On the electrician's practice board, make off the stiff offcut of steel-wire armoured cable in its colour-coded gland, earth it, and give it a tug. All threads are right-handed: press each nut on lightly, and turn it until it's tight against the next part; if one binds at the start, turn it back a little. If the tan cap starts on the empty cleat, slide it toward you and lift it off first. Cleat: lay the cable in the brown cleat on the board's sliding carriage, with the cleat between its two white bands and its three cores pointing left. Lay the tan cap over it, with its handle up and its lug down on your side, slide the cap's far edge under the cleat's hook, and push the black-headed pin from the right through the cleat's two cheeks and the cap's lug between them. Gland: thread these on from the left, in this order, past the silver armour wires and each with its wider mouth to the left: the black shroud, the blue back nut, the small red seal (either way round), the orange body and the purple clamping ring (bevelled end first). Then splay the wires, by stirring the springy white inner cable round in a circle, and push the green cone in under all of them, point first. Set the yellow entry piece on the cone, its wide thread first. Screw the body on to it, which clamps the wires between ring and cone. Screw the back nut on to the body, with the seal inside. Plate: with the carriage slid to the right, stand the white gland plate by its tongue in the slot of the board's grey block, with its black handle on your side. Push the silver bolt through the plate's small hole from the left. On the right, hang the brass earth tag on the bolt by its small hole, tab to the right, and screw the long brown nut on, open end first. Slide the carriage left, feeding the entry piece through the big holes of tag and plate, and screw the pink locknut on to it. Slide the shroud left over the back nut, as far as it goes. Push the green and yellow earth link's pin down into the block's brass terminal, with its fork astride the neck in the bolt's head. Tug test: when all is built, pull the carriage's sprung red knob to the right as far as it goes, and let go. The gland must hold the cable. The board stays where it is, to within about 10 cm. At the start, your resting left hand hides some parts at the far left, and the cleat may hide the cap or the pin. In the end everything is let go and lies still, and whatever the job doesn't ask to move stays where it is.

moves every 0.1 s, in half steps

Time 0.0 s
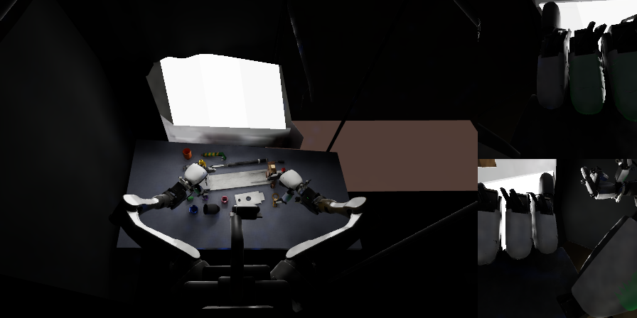C557 R546794393418556489532528409095 L466795405584554499530455584095

R522492503496506488500 L505470504491500512500
R543482507492514476500 L511440507483502523500
R543478507494514479500 L509432511489500519500
R549474520494514479500 L516432528493496521500
R555476531490516475500 L533444533485496527500
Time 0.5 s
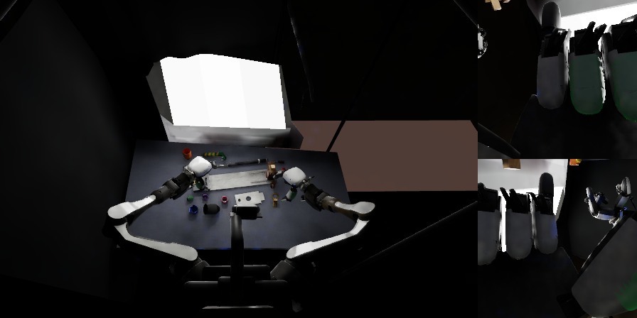C557 R554792396427568491528518406095 L468787407572568491537471588095

R544478527494514479500 L539452528489498519500
R546476530494516479500 L555466538492498519494
R552480531490516475500 L563488545490498526494
R542480528494514479500 L560496535490500520495
R547480532494514479500 L565504538492500522495
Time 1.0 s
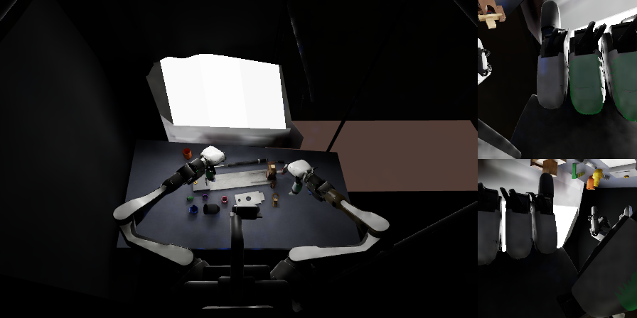C557 R563788402440579494521508403095 L476783415559579488539485591091

R551482534492516476500 L564516544487496525500
R547484532494514476500 L554518537490496523500
R543484530492514481500 L559522537492498522500
R542484528487516483500 L559532543491496527500
R534486524491514485500 L547528537493494523500
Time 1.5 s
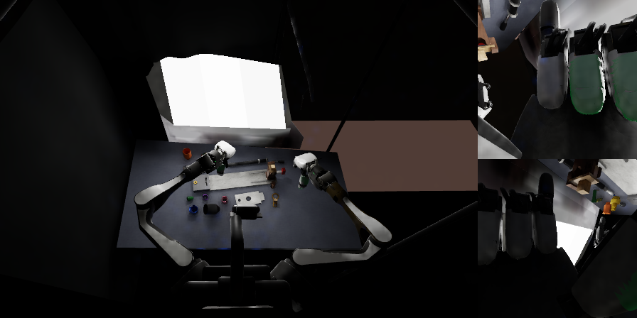C557 R575785408456590494509498400095 L484789425542589484535501594088

R537490522492514483500 L549530533493494521500
R540496519492512481500 L543534535492492522500
R542496518492512481500 L534536537492492522500
R524496512496506488500 L530524519494496512500
R512502499495506491500 L527520515496496508500
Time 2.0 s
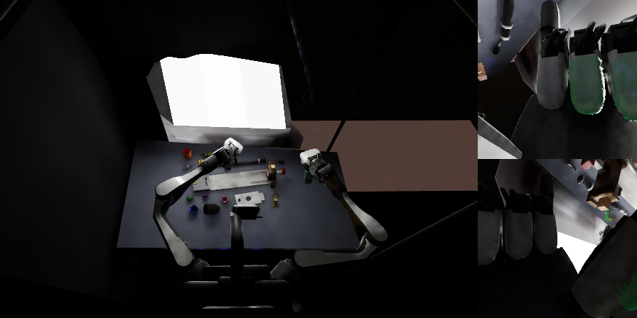C557 R585784412470595493498492400095 L490796433528594482528510596088

R508508491495506491500 L517518515497496510500
R512510486495504491500 L511520517497494512500
R507508487497502492500 L513518513497494510500
R506508488497504492500 L515516509498496507500
R507508489497504492500 L512514509496498505500
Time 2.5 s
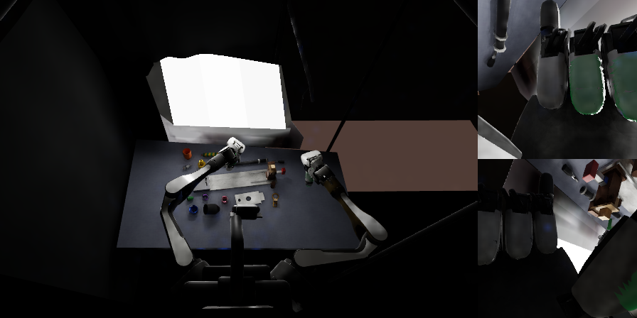C557 R588785410476597492494490401095 L491799437521596481523514596088

R507508489497502492500 L509512508496496505500
R505506491498502494500 L509512508496496505500
R504504492496502495500 L511512507498498504500
R502504493 L510508503
R499502496 L507504499
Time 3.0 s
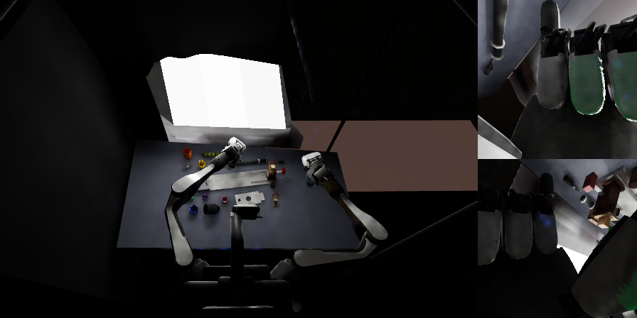C557 R589787409480597490491488401095 L492801439517597481520516597088

L506500498
L503500498
hold
hold
R491472507505492509486 L521506511503490490481
R484444515511484517486 L540514525507482479481
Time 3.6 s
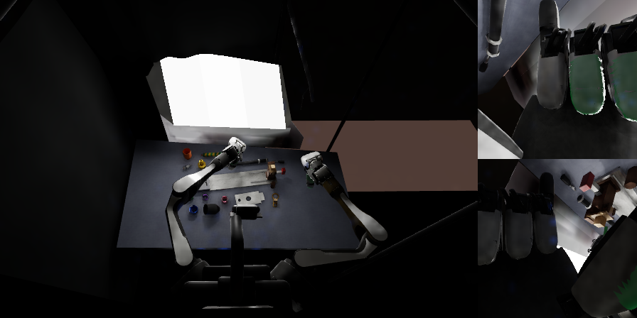C557 R588784409480597489497488401089 L494802440524596483516514598079

R482444519512488521490 L538514523508486484486
R474462525510490523482 L542520518507486482478
R456476534510488523485 L548524519507482479482
R455484533510488520489 L539524518506486485487
R444494536513488520482 L539528515508486484485
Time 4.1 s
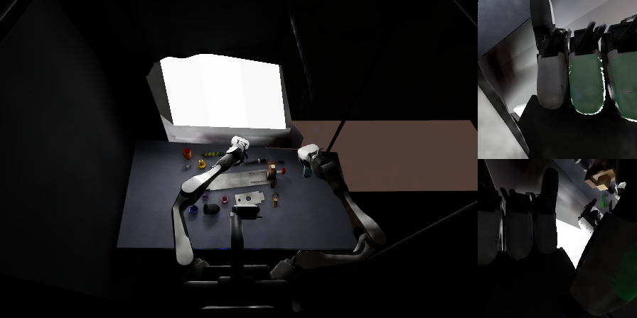C557 R579777415465593495509498400067 L504806446542591494502506600051

R439504535514488522485 L547532514508484478488
R449510529511488517489 L539532511506488485491
R445514527513490517482 L533540507506486485500
R438518531516492523485 L535546509507482479500
R446520525513492517490 L524544504506488485500
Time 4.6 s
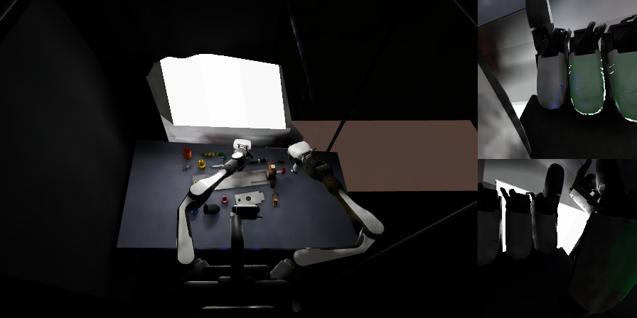C557 R566779422450587502517512402042 L512814449558581507487500599041

R442522520513496520500 L512530499502496496500
R444524519516498521500 L505512496
R445526515515498516500
R465518507507498509500
R467514503507500509500
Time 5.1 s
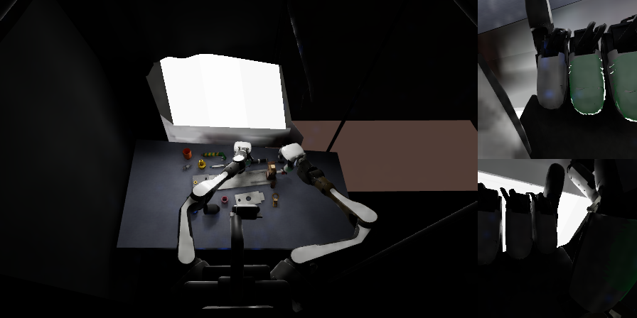C557 R555783426440579510516525405041 L513817449558581508487500599041

R471514502509500508500
R470514500506500511500
R472514499505500509500
R478510502505502506500
R480510500504500505500
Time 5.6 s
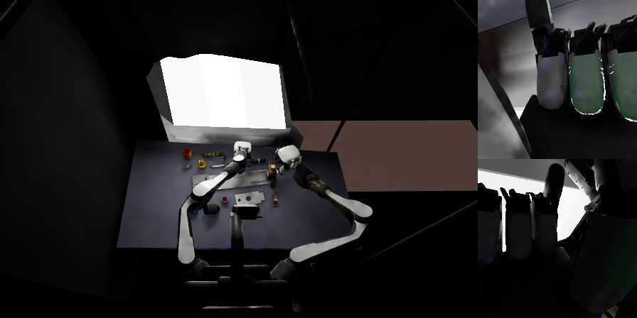C557 R550786426435575515514531406041 L513817449558581508487500599041

R482508499504500505500
R483508501505500506500
R483508501505500506500
R487506500
R494504499
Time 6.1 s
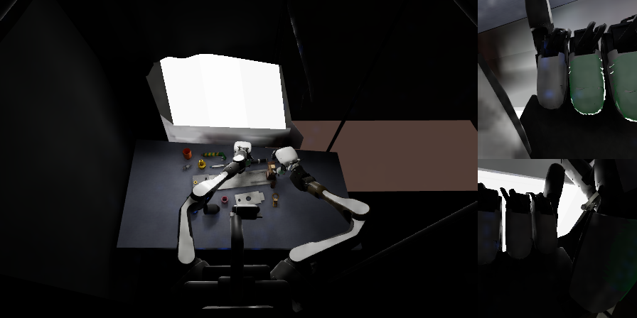C557 R547787426433572517513534407041 L513817449558581508487500599041

hold
hold
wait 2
R498512501 L500512500
R498522501 L500522500
R498526501 L500526500
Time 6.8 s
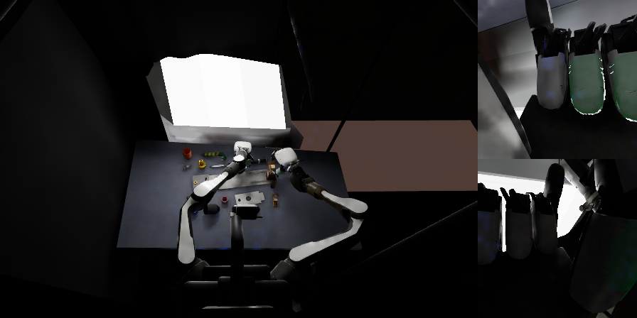C557 R546789426432571517513535407041 L513817450559580508487500599041

R501516502 L498522497
R502512503 L500518497
R502512503 L502516499
R502516503 L500516500
R501516502 L500520497
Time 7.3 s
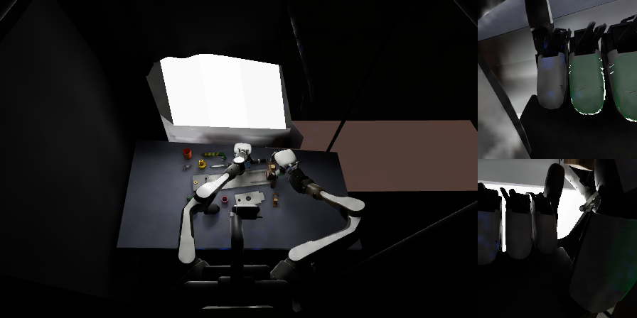C557 R546793426432571517513534407041 L513821450559581508487500599041

R501516502 L500520497
R501512502 L500514497
R501506502499500498461 L499508498500500500460
R501504502500500497461 L500508497500500500460
R505502506502500496474 L498506497498500501474
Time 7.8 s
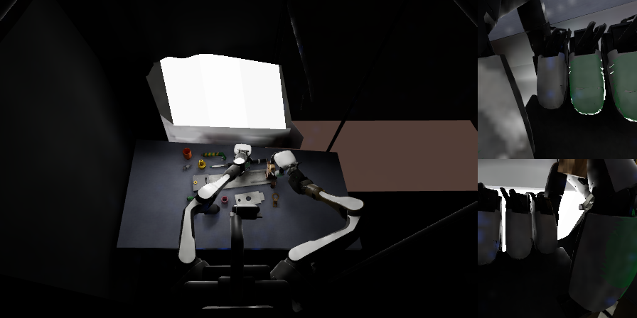C557 R546794426431571516512533407030 L513823450559580508487500599018

R506502505502502496474 L499504498498500501486
R506502505502502496474 L499504498500500500486
R506502505 L500504497500500500486
R506502505 L498504497
R506502505 L496504498
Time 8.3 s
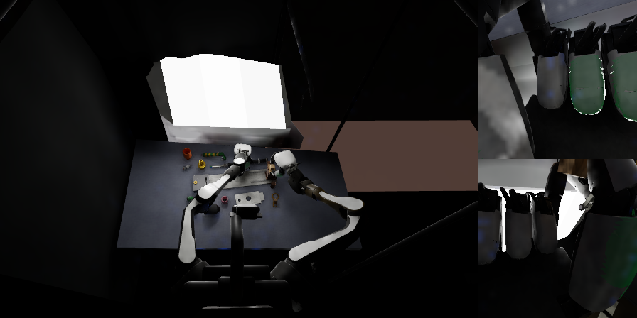C557 R546794426431571516512533407030 L513823450559580509487499599018

R506502505 L499504498
R506502505
R506502505
R506502505
R506502505
R506502505
R506502505
R506502505
R506502505
R506502505
R506502505
R502502503495500496514
R501500502486500498509
R502500503480500498506
R502500503477500500500
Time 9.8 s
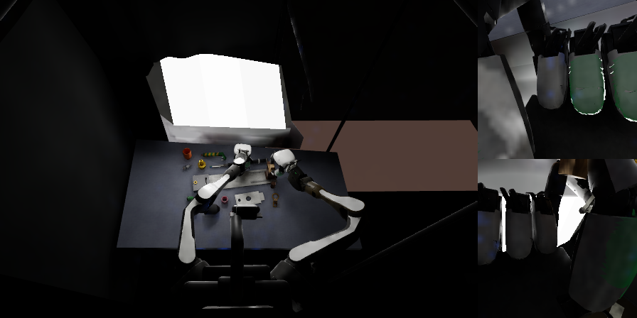C557 R545795426432573511513527405030 L513823450559580508487499599018

R502502503476500501500
R502500503476500501500
R501500504484500499469
R500498503494500499469
R498498501500500500479
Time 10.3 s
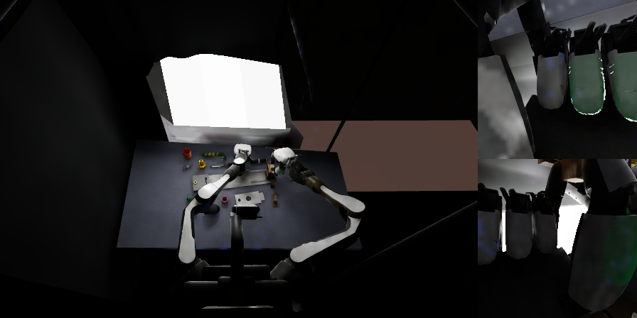C557 R546795426432573500512512401023 L513823450559580508487499599018

R500500500500498500481
R500500500502498499481
R500500500502498499482
hold
hold
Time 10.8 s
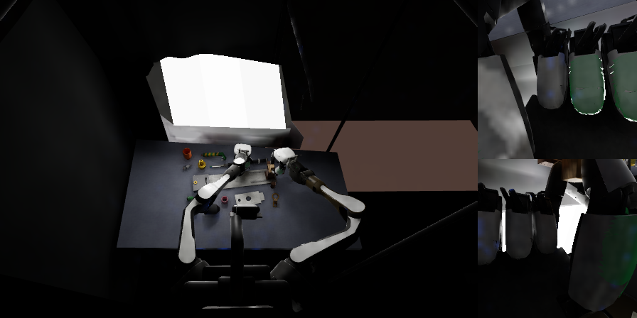C557 R546795426432573500513511401022 L513823450559580508487499599018

hold
hold
R501500494
R501500489
R505500484
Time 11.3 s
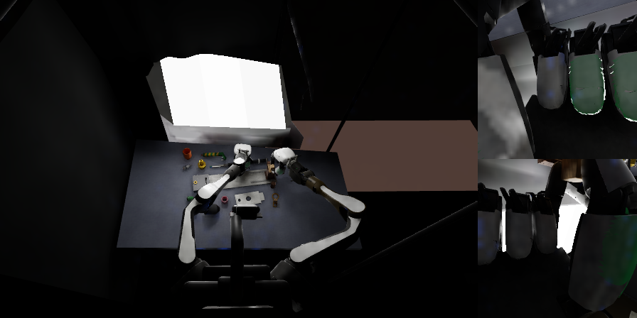C557 R546795426432573500513513402022 L513823450559580508487499599018

R503500478
R502498476 L501470494
R500498477 L503442490
R500498480 L501418494
R505492481497502500487 L504396499
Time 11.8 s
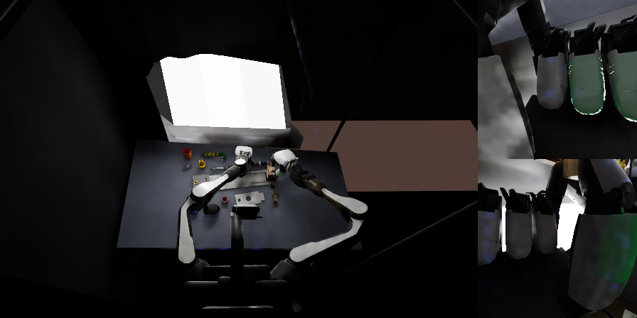C557 R546795423433574501515515402017 L514820444557582504487503599018

R509486483498502497487 L505382504508498497490
R511480484496502498487 L504384499508496497490
R531484488498504497490 L507392489508496497490
R547492489498504494490 L511396481506498498490
R561498491500504490490 L511400479505500496490
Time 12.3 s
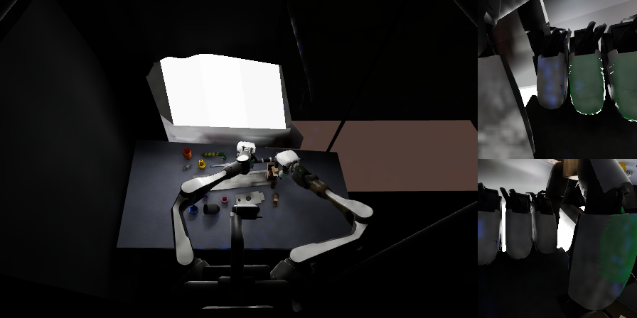C557 R552793420438579501516514402017 L517802437556583505487503599018

R564512494500504487490 L515406471506500495490
R558524496500502487490 L516416465508498497490
R550528496499502488490 L516426465508498497490
R538520501499502493490 L519440475506500495490
R521508501 L516468485506502495490
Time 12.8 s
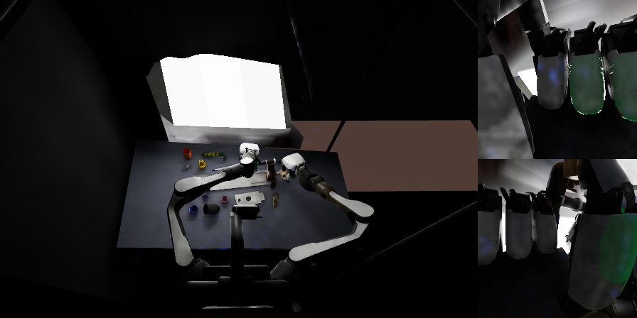C557 R562798418446584501517512402017 L520793427556582506486503599018

R511500501 L509488495505500496490
R506498501 L501496502506498498490
R504498502 L500496503506498498490
R504498502 L501492504507500499490
R503498500 L501492504
